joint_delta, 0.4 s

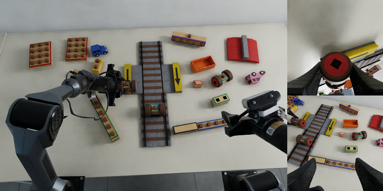R joints 13 39 -41 6 54 -7, 193 -240 252, 68 23 -70, 32 -95 0, 76. L joints -13 116 -61 -64 28 -44, 399 116 39, 33 -49 -81, 92 0 38, 51. Camera -25 34 827, 43 -1 -90, -3 -100 0

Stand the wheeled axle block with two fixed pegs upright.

R495509497503500496502 L497502499502500499466
